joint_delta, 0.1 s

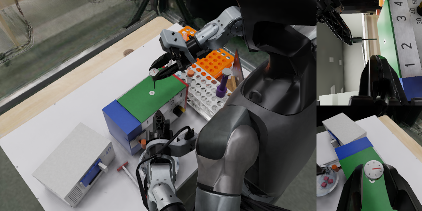R joints -58 -37 34 -29 65 58 -4, 271 49 232, 39 76 -52, 89 -46 -1, 26. L joints 30 49 1 -32 61 -22 13, 190 109 189, 75 -63 -17, -13 11 -99, 0. Camera -75 345 773, 41 -36 -84, -66 -75 0

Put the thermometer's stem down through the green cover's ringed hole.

R508503512506471476509489
